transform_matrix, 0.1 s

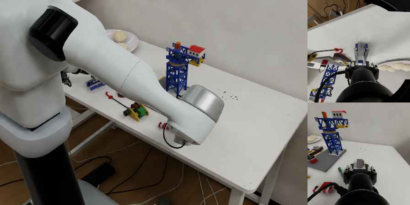R 525 -325 32, 83 20 -52, 23 -97 0, 56. L 501 172 35, 79 -23 -57, 28 96 0, 49. Camera -436 -816 919, 62 49 -61, 62 -79 0
right matrix: 0.503 0.232 0.833 0.525 0.120 -0.973 0.199 -0.325 0.856 0.000 -0.517 0.032; gripper: 0.056
left matrix: -0.543 0.283 0.791 0.501 0.160 0.959 -0.234 0.172 -0.825 0.000 -0.566 0.035; gripper: 0.049

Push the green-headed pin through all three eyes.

right matrix: 0.594 0.303 0.745 0.499 0.213 -0.953 0.218 -0.324 0.776 0.029 -0.630 0.053
left matrix: -0.542 0.282 0.791 0.501 0.159 0.960 -0.232 0.172 -0.825 0.000 -0.565 0.035; gripper: 0.005
